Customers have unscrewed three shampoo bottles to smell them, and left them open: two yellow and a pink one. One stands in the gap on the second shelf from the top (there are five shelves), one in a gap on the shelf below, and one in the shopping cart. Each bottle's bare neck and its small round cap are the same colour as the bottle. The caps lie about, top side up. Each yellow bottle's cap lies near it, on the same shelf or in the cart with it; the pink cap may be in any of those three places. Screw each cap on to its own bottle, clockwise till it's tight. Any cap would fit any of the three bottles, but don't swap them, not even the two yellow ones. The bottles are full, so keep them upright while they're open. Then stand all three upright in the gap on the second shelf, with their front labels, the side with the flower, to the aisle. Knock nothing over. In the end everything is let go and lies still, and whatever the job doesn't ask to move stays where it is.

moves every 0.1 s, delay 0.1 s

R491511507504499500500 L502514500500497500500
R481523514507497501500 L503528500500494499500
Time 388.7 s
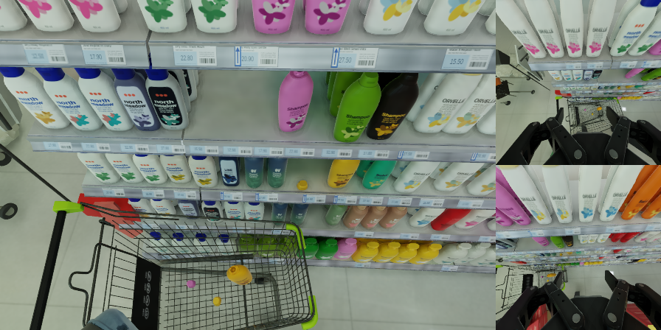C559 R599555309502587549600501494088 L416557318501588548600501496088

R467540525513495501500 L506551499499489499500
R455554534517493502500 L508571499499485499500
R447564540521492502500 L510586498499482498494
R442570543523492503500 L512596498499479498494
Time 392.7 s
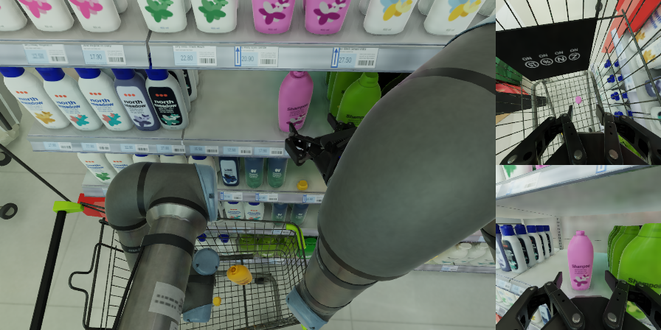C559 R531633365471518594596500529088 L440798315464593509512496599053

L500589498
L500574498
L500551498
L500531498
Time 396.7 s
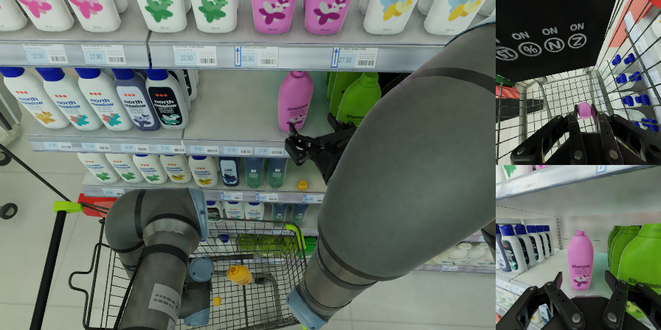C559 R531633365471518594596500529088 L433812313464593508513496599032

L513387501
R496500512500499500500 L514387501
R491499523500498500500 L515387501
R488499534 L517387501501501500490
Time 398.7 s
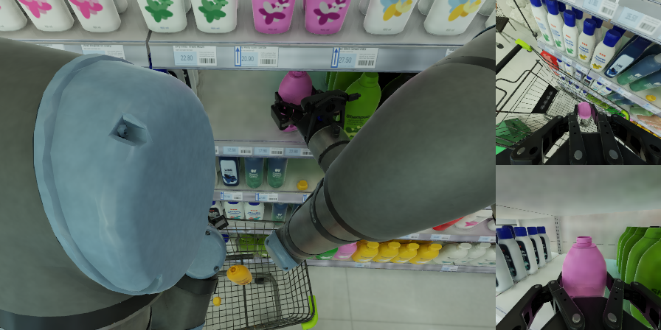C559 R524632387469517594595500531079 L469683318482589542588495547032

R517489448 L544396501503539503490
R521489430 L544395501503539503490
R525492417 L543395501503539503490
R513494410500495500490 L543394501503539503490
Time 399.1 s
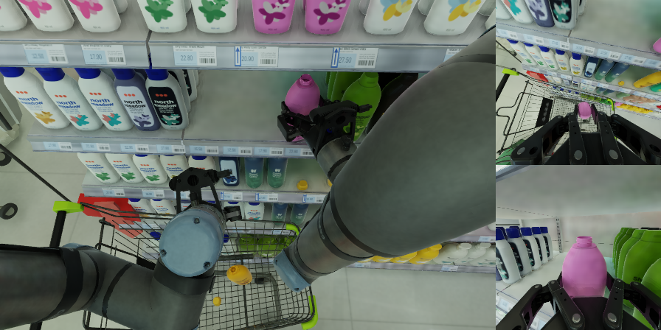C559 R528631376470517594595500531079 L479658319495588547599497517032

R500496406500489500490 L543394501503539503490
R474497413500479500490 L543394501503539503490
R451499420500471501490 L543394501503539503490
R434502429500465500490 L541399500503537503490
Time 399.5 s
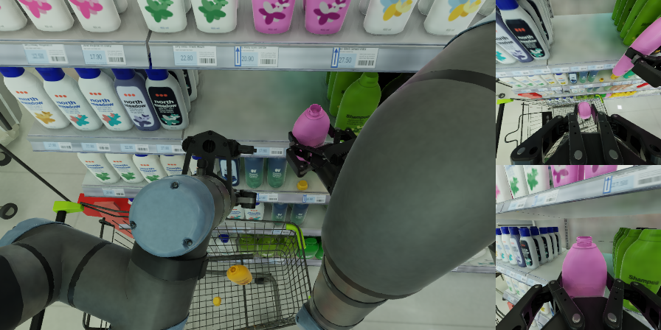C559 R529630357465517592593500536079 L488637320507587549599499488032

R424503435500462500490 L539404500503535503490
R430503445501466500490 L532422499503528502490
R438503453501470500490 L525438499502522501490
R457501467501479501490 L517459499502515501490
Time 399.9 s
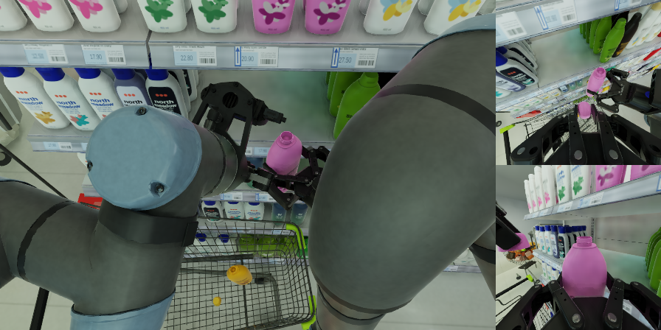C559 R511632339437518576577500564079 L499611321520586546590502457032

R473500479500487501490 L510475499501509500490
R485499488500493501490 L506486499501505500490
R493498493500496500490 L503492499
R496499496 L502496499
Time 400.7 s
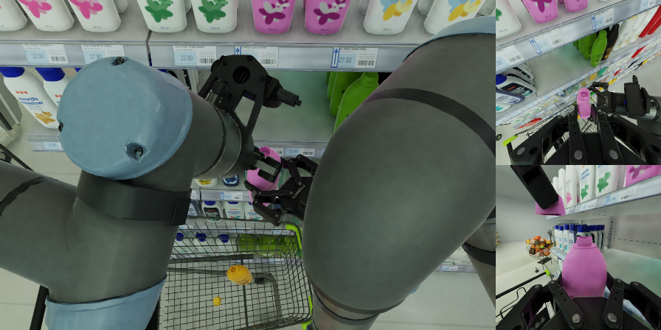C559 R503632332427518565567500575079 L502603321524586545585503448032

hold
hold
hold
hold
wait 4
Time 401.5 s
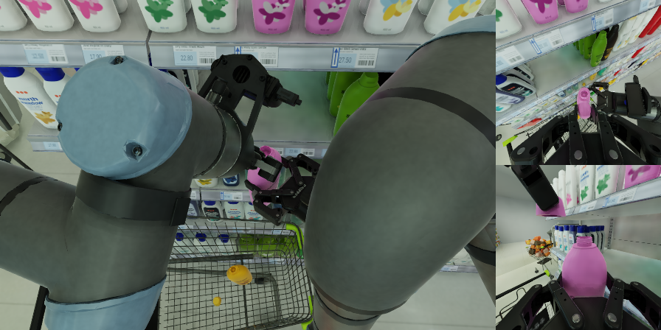C559 R503632332427517566567500575079 L502603321524586545585503448032

L506507509
L513513518
L519518526
L522520531
L518516525
L513512517
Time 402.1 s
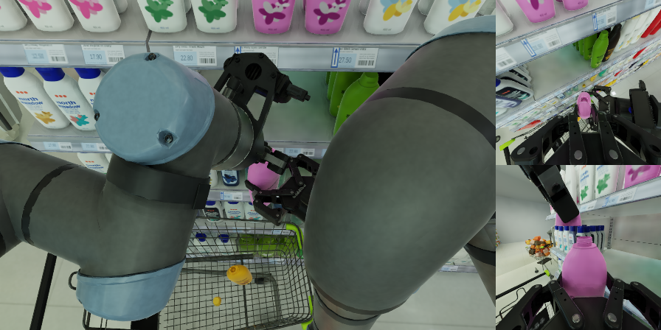C559 R503632332427517566567500575079 L506607326524586545585503448032

L507507510
L504503505
L502501502
hold
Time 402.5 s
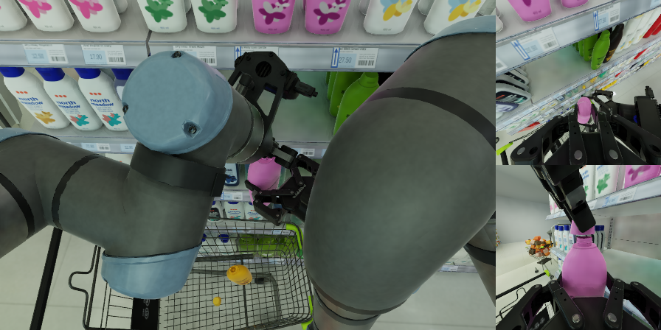C559 R503632332427517566567500575079 L508609329524586545585503448032

hold
L500501500
hold
L499503500
L499504500
L499504500
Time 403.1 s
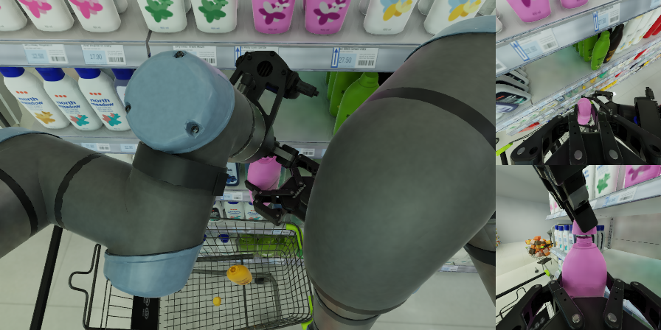C559 R503632332427517566567500575079 L509609330524586545585503448032

L499504500
L499504500
L499504500
L499504500
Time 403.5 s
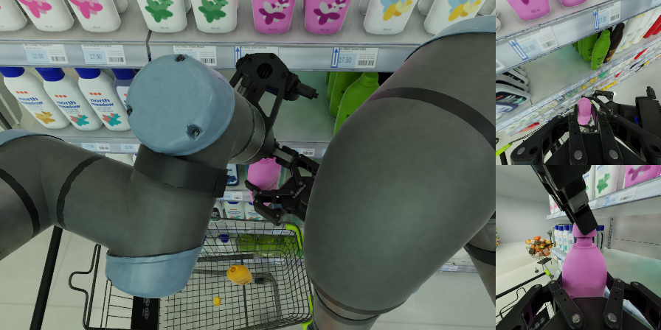C559 R503632332427517566567500575079 L509610330524586545585503448032

L499504499
L499504499
L499504499
L499504500
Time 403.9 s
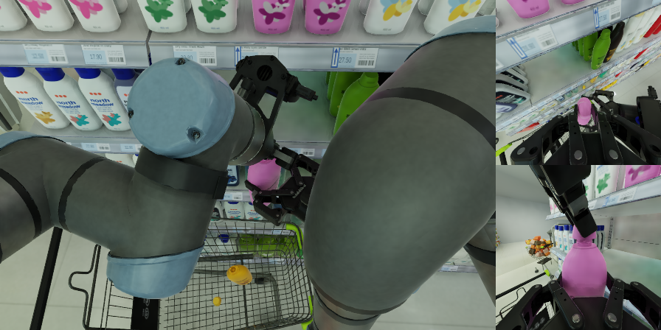C559 R503632332427517566567500575079 L508611330524586546585503448032

L500504500
L499505500
L499505500
L499504500
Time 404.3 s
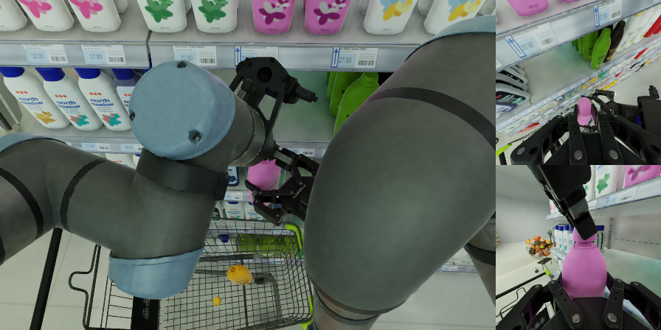C559 R503632332427517566567500575079 L509611330524586545585503448032

L499503500
L499502500
hold
hold
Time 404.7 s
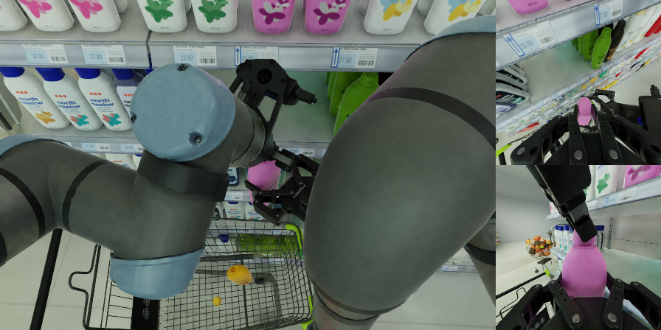C559 R503632332427517566567500575079 L508612330524586545585503448032

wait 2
L500500500500500500520
L500500500500500500520
L500500500500500500520
L500500499500500500520
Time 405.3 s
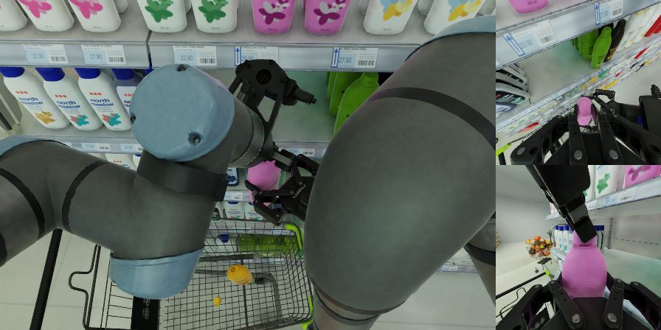C559 R503632332427517566567500575079 L508612330524586545585503448034

L500500499492485500515
L499499499484471500500
L499498499476457500500
L499498498471448500500
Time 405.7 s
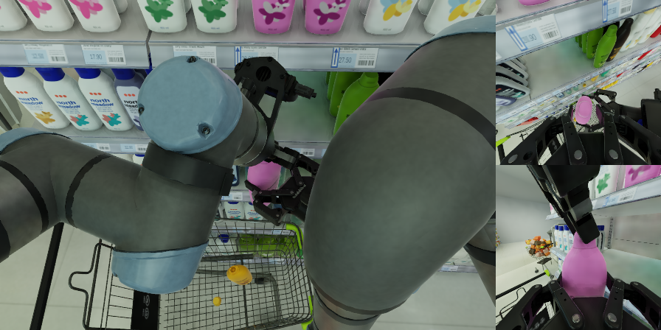C559 R503632332427517566567500575079 L508613330520588542590500457052

L499498498469443500500
L499497497468441500500
L500497497467440500500
L500497496467439500500
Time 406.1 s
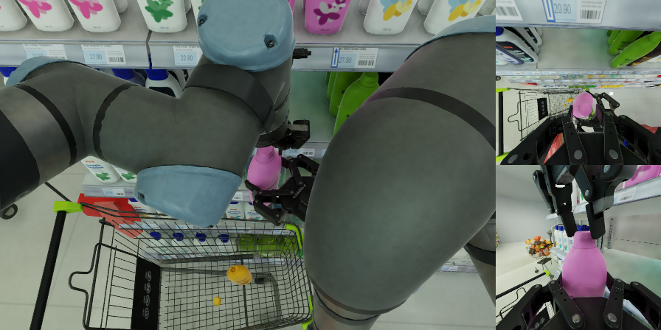C559 R503632332427517566567500575079 L508612329506597524600494502052

L500497497475454500500
L500497498483468500500
L500498499490482500500
L501498500495491500500
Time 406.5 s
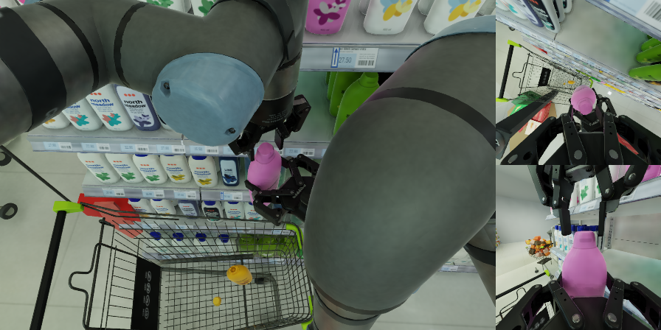C559 R503632332427517566567500575079 L507612328500600503591499542052

L501499500498496500500
hold
hold
hold
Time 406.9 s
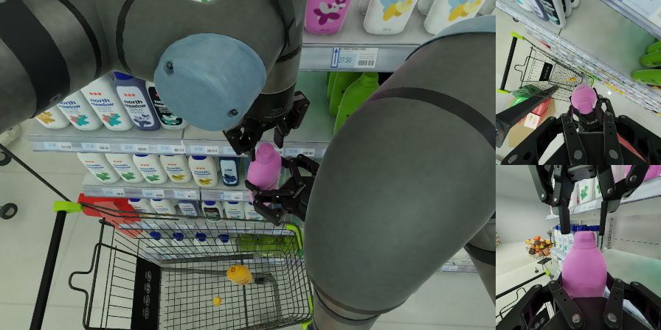C559 R503632332427517566567500575079 L508612328500600500588500547052

L500501500500500500485
L500503500500501500485
L500504500500501500485
L500506500
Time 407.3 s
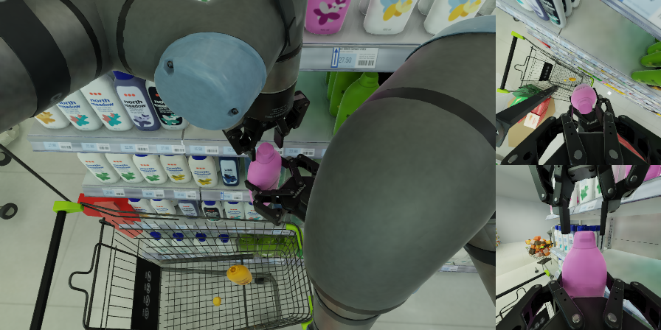C559 R503632332427517566567500575079 L508612328500600499588500548045

L500507500
L500506499
L500504499500500500494
L500503499500500500494
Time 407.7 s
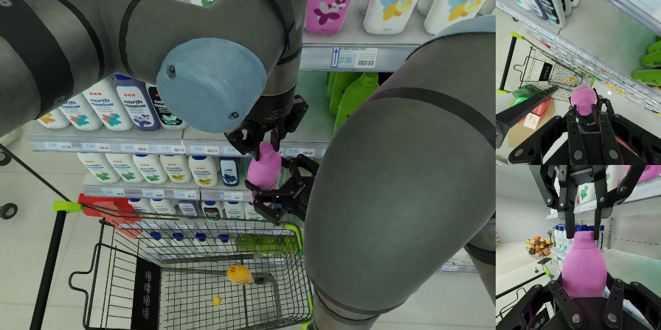C559 R503632332427517566567500575079 L508613329500600499588500547037

L500503499500500500464
L500504500500500500464
L499504499500520501468
L499503499500539501469
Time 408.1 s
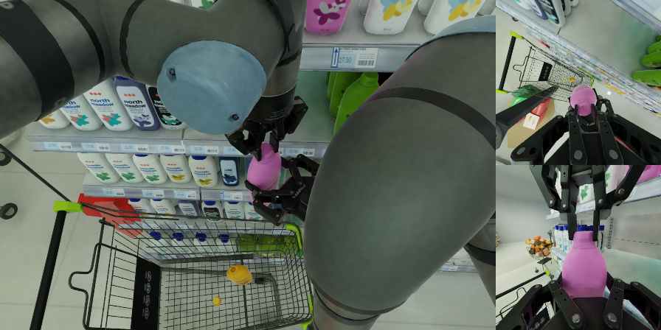C559 R503632332427518566567500575079 L508613329501600500588500547032

L499503499500558501469
L499502499500570501490
L499502498500576501490
L499501498499579500490
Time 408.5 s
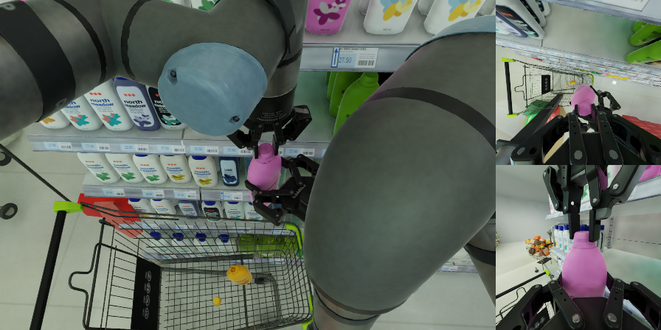C559 R503632332427518566567500575079 L508613329500600500600500508032

L499501498499572500490
L499500498499565500490
L499500498499555500490
L499500499500548500490
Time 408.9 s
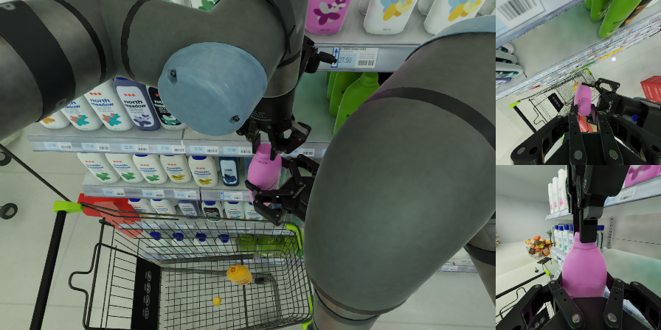C559 R503632332427518566567500574079 L508613329500600500589500455032

L500500500500500500490
L500500500500500500490
L500499500500492500490
L500499500500494500490
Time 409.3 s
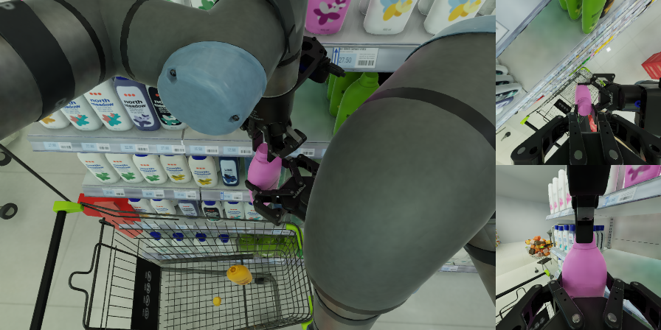C559 R503632332427518566567500574079 L508613329500600500574500433031

L500499500500497500490
hold
hold
hold
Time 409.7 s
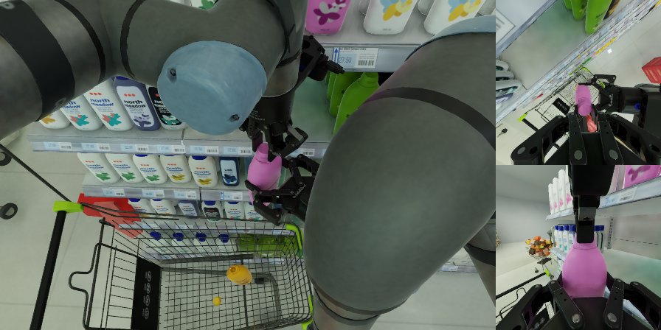C559 R503632332427517566567500575079 L508613329500600500577500436031

L500499500500508500490
L499499500500517500490
L499499500500516500490
L499499500500513500490
L500499500500508500490
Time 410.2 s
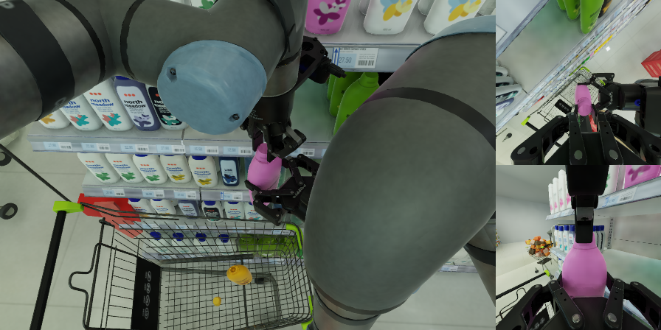C559 R503632332427517566567500575079 L508613329500600500571500429031

L500499500500504500490
hold
hold
hold
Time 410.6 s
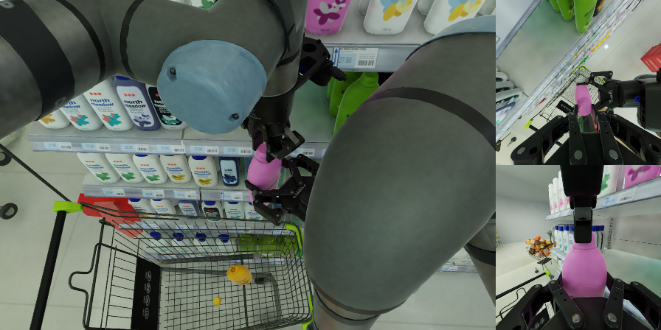C559 R503632332427517566567500575079 L508613329500600499567500426031

hold
L500499500500500500522
L500500500500500500522
L500499500500500500522
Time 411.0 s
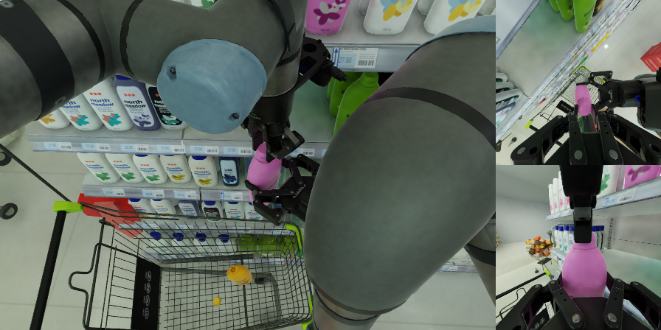C559 R503632332427517566567500575079 L508613329500600499567500425031

L500499500500500500522
L499483500500500500516
L497467500
L485462501511493497500
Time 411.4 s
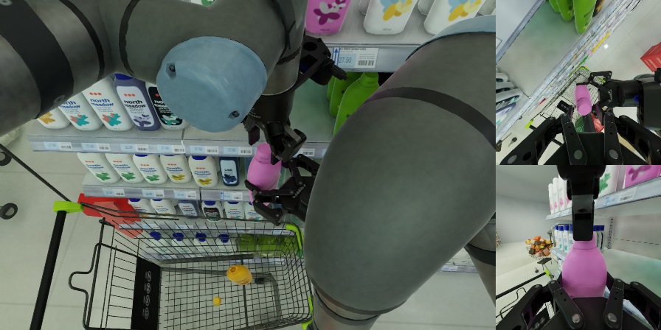C559 R503632332427517566567500575079 L508612329500600499567500425053

L472463503521487494500
R513498510499511500490 L458473505532479491500
R526497521498522500490 L448482506540475488500
R540496531497533500490 L445496509544472486506
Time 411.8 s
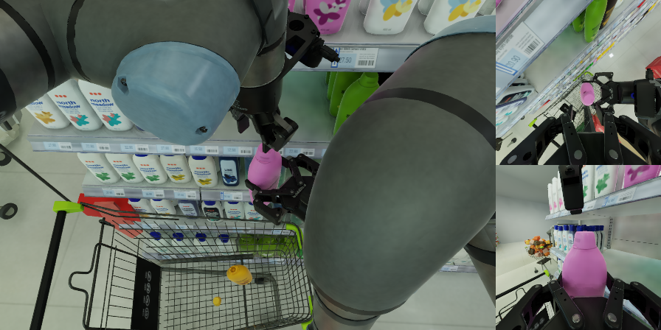C559 R504632333428518567568500573079 L502603329503599514573507432053

R550494538497541500490 L444507512547471484506
R557493541497546499490 L453515512542474485514
R561493542497548499490 L461519511537477487514
R560493544497550499490 L468521510531481488509
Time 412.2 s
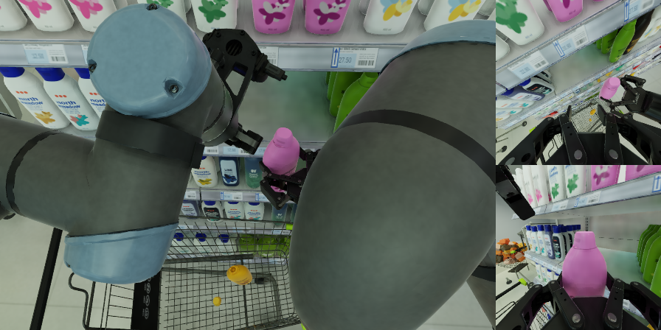C559 R512631341448520583585501553079 L491603332507588547586518453058

R557493545497550499490 L473522509528483489508
R548494549498541500490 L476524509526485490509
R540494552499532500490 L477525509525485490508
R529496556499520500490 L478525509525486490508
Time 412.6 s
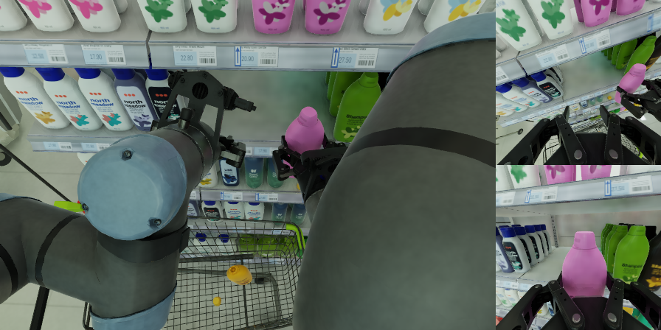C559 R528630354490523597599501510079 L483609336505570571595519474067

R521498561500512500490 L478525509524486490508
R514501564500506500490 L478525509524486490508
R509502566 L478525509524486490508
R506504562 L478525509525486490508
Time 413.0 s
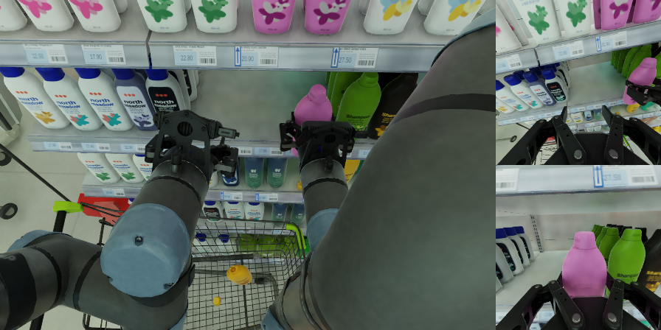C559 R533630368502524597600502497079 L478615339501553585598515489075

R505504559 L478525508525487490508
R503503543 L476528509528486488507
R502502529 L473531510531485487506
R502501516 L478525507525488489506
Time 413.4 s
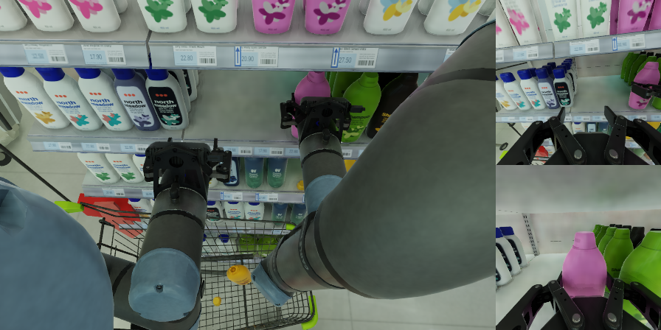C559 R534630380503523597600501497079 L474620341496537593600508502082

R501501508 L484519503517491492506
R501501504 L490513499510495495500
R500501502 L495507498505497498500
L498504499
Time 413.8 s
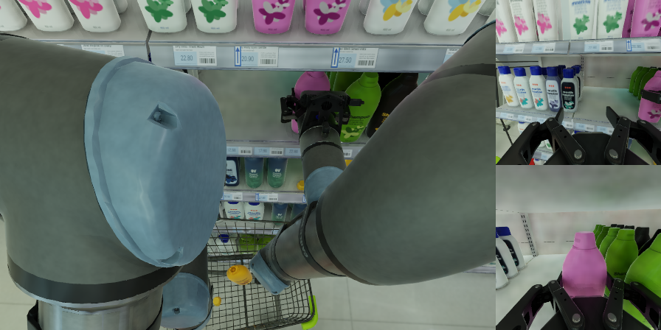C559 R534631384503523597600501497079 L469625343489518598599498512088

L499503499
hold
hold
hold
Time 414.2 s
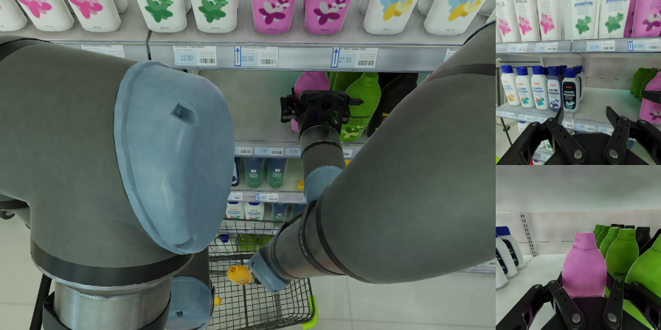C559 R534631385503524597600501497079 L468626343487516598599497513088

hold
hold
hold
hold
hold
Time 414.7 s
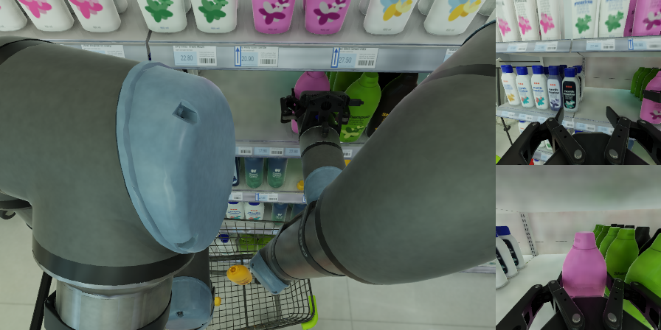C559 R534631384503524597600501497079 L468626343487517598599498513088

hold
hold
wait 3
R500501500 L488513501
R500502500 L477526501
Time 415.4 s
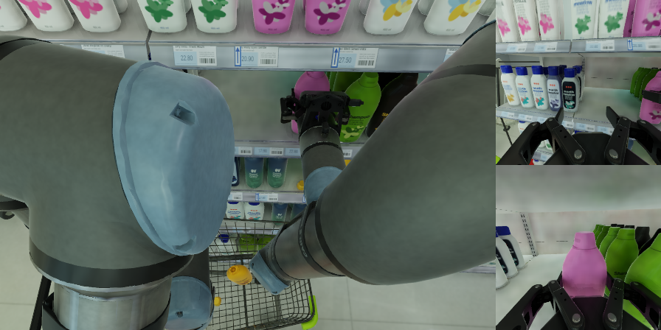C559 R534631384503524597600501497079 L469626343488517598599497513088

R500503500 L463544501
R500504500 L452557501
R500505500500500500514 L452557501
R500504500500500500509 L455553500
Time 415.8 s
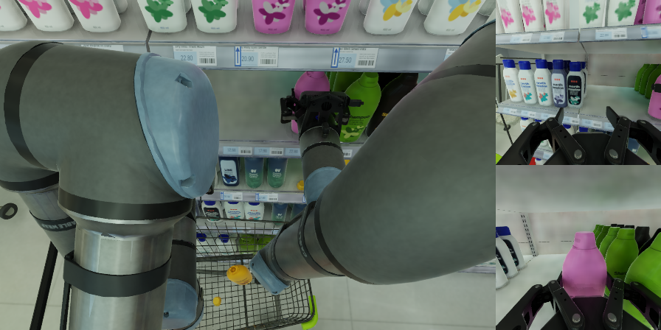C559 R534631384503523597600501497079 L461635344488517598599497513088

R500503500499500500509 L468538500
R500502500499500500509 L480524500
R499502482499500500509 L489514499
R499502464 L495507500
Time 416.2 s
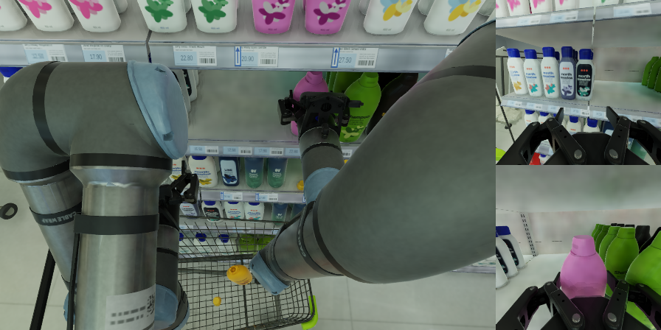C559 R534632384503524597600502497088 L452645344488517598599497513088

R498501438 L498504500
R497500419 L499502500
R500514414498499499500
R503528414496497499500
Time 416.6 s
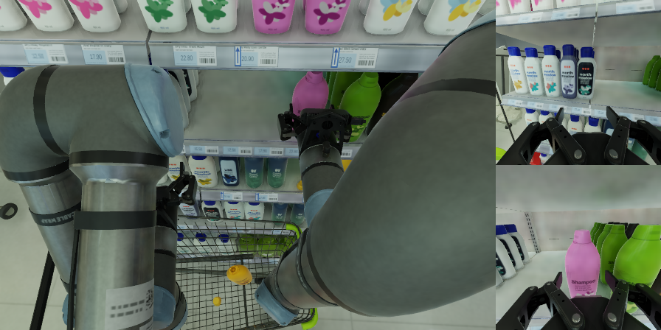C559 R534632374503524597600502497088 L451646344488517598599497513088

R509553434491495498492
R514574454488493498492
R517589472485492497487
R519599483483491497487
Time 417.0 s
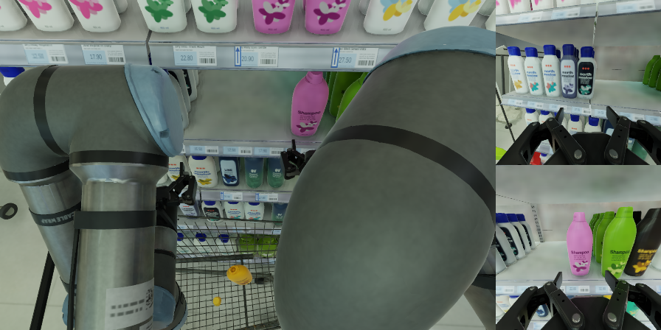C559 R535643355500530595600500500086 L451646344488517598599497513088

R521604489482490497486
R522606492481490497490
R521607493481490498488
R521607494481490498490
